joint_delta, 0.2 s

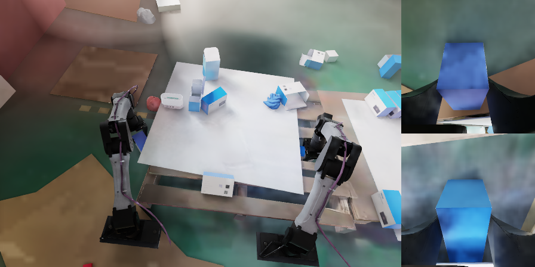R joints -19 142 110 -56 14 76, 444 -461 59, -3 -24 -97, -100 9 1, 61. L joints 15 157 138 -78 3 -24, 444 398 60, -10 -8 -99, 63 -78 0, 62. Camera -121 41 1025, 55 4 -84, 10 -100 2

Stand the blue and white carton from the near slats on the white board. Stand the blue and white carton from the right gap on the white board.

R487506525482500480485 L525491502490494512485
